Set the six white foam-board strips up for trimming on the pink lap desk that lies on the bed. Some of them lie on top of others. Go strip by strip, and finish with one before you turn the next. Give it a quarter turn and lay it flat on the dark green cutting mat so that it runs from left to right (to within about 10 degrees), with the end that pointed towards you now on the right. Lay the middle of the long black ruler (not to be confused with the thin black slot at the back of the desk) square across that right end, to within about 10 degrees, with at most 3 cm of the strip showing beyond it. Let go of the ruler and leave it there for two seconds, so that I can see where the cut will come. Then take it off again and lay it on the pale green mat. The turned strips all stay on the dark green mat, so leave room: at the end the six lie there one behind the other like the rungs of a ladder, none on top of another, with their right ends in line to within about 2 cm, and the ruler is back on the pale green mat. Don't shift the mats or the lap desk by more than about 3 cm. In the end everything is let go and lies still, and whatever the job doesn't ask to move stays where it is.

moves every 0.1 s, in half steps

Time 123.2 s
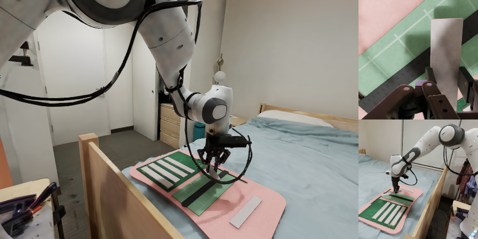C515 R539592399501600501402501482030e462464333

R435506636496424501490
R438508641497424503490
R445512641497426503490
R451516642499428502490
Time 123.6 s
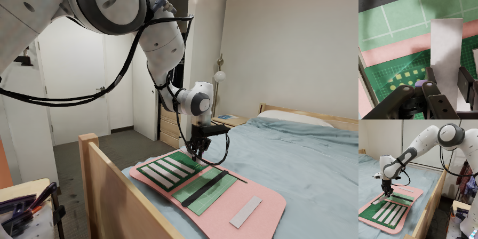C515 R526591419501600501416501445030e460466340

R466528619499442502490
R478540597499454502490
R498558561497472503490
R509572535497484503490
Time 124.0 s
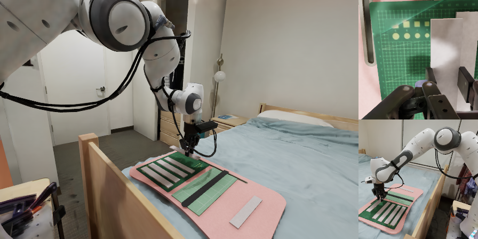C515 R520593432501600501430501428030e460471345

R517576518499494502490
R520576511
R522566513
R521556517
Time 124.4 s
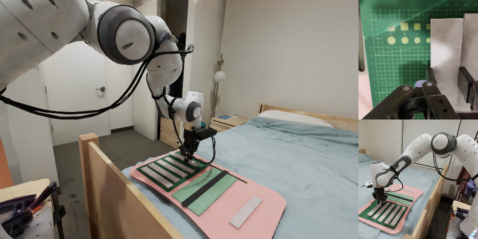C515 R520603432499600500432499427030e463477347

R521540517
R519530518
R519522518
R519518516
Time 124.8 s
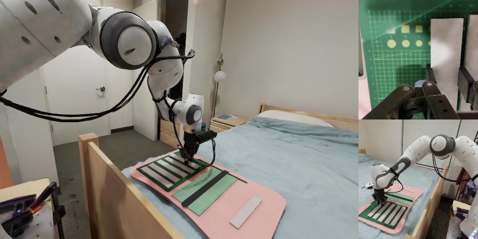C515 R520605432498600500432499427030e463479348

R519518516
R518518514
R516518514
R511512511
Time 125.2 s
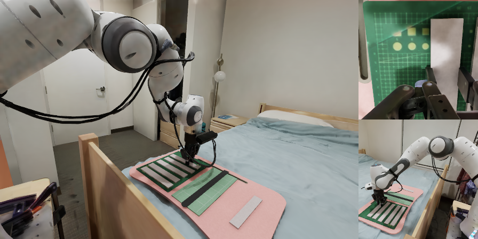C515 R522607433500600500432500426030e463481349

R506506509
R503500505
hold
hold
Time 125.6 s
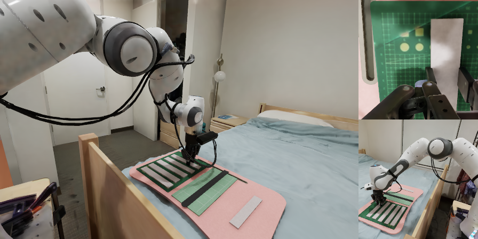C515 R523607435500600500432500426030e464482350

R497498497
R495498497
R495498497
R495498497
R495498497
R495498497
R495498497
R495498497
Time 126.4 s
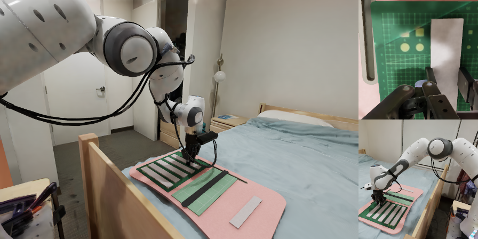C515 R523607435500600501432500426030e464482350

R495498497
R495498497
R497498497
R497498497
R497498497
R497498497
R497498497
R497498497498500501519
R497498497498500501519
R497486497498500501519
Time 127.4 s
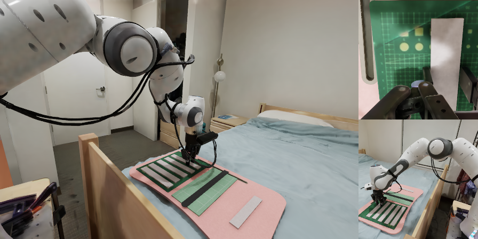C515 R522607435500600501432500426041e464482350

R497474497498500501512
R502452493498504501500
R503432489498510501500
R512430466498532501500
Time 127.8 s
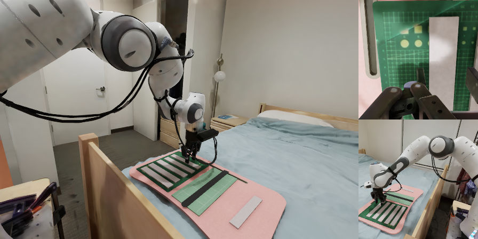C515 R523602434499600501430500428049e463479349

R520436443498554501500
R529458416498580499500
R535478398496598499500
R537490391498608499500
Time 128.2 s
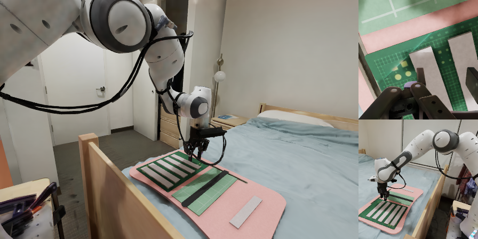C515 R527596423498600500409499459049e461471345

R536496395499612498500
R537496399499614496500
R536494403499616496500
R537502407501614496500
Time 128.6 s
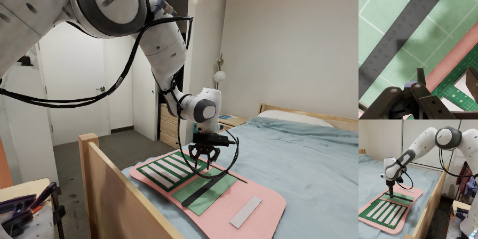C515 R533596406498600499401498514049e460467341

R536508410501614496500
R531524421501600496500
R526536435499586496500
R515542463499558496500
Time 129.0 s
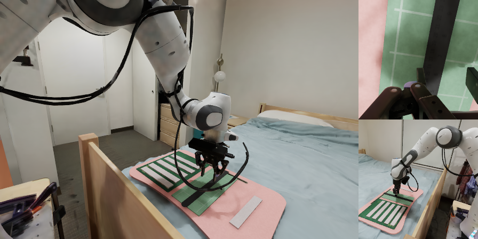C515 R538600392498600500419499559049e460465339

R509546487499536496500
R506542507501520496500
R507540517501512496500
R509532518499508496500
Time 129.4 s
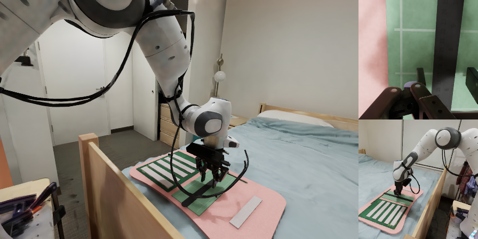C515 R538604390498600500425499567049e461466339

R510526516499506496500
R513518517
R515514517
R515512517
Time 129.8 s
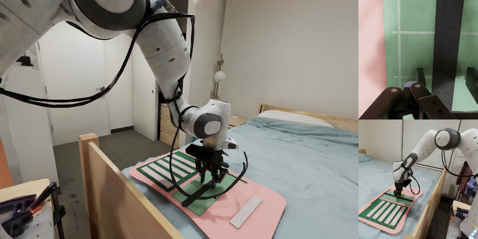C515 R537605390499600500426499567049e461467339

R515512517
R514512515
R513512511
R510508506
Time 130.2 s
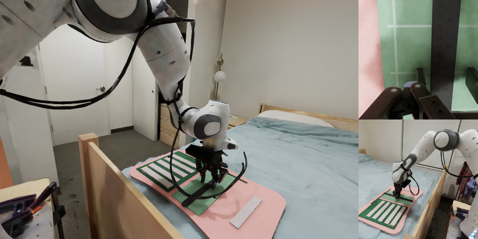C515 R538606392500600500427500569049e461468340

R509504502
R506500498
R503500497
R501500496
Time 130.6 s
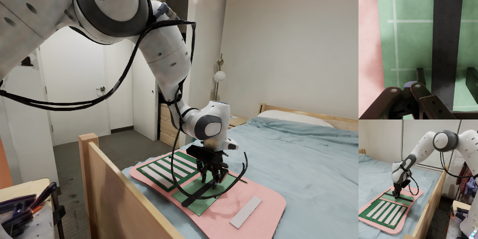C515 R539607393500600500428500569049e462469341

R499500496
R499500496
R499500496500500500460
R499500496501500502460
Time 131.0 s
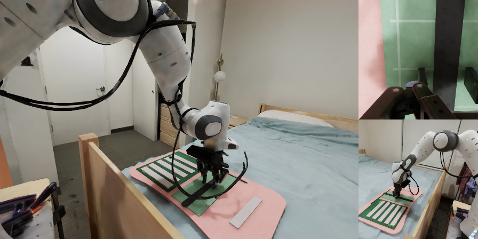C515 R540607392501600500427501568041e462469341

R498500499501500502460
R490502503501500502464
R490502503501500502473
R490504503501500502473
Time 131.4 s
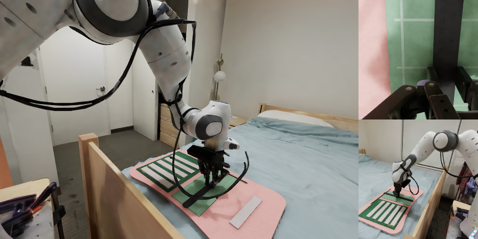C515 R540606392501600500427501569026e462469341

R490504503501500502473
R490504503
R490490503
R490476503
R488452509
R487428514
R480416543501498502490
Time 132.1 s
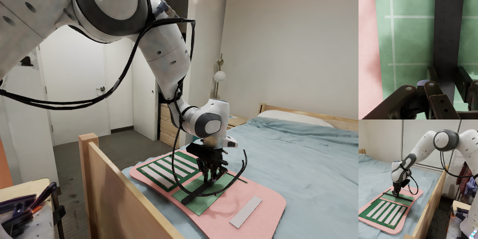C515 R539605394500600500427500568026e462468341

R476412566
R467428600
R461450624498498499490
R462468637
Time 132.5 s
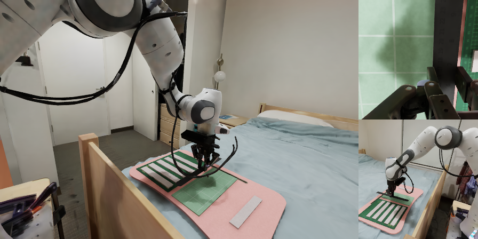C515 R532596410499600501426499567026e457466344

R467480637498498499490
R483498614
R499512587
R514528550
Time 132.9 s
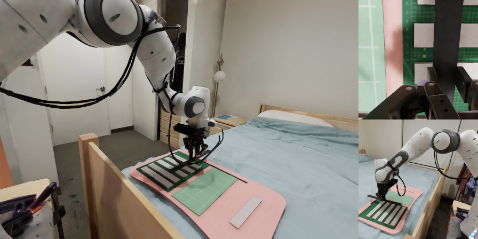C515 R525597428499600501425499566026e455471352

R523538523
R527540507
R528538503
R528526503
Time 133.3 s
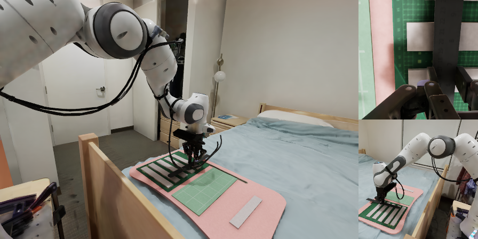C515 R524605429497600500425498567026e457477355

R528518505
R528506505500498494490
R526502503500498494490
R526500503
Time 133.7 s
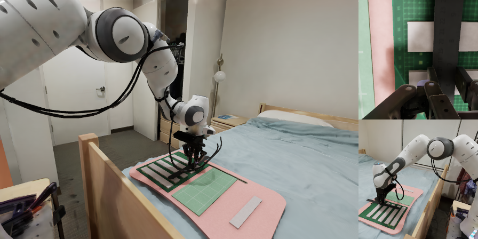C515 R525606429498600500425498566026e457478355

R526500503
R524500504
R523500502
R521500503
R516500500
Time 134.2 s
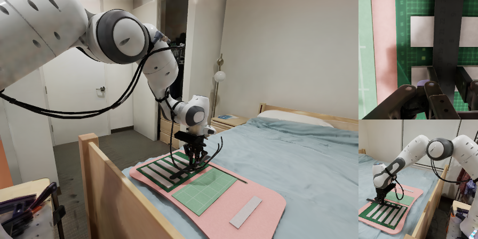C515 R526606430499600500425499566026e458479355

R514500498
R510500499
R506500498
hold
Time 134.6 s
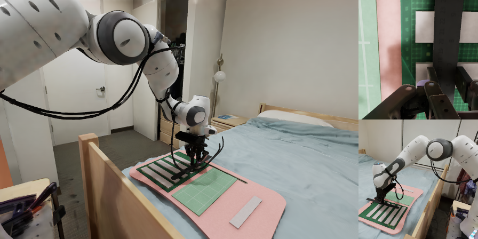C515 R528606430500600500425500566026e458480355

hold
hold
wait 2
R500500500500500500519
R500498500500500500519
